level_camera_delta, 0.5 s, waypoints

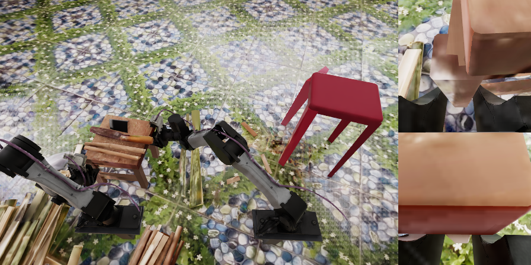R -242 908 590, -94 29 18, 20 6 98, 30. L -479 897 432, 17 37 91, 98 2 -19, 30. Camera 1093, -1 82 57, 100 1 0

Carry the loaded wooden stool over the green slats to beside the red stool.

R542428513508513507470 L542447563517530498470
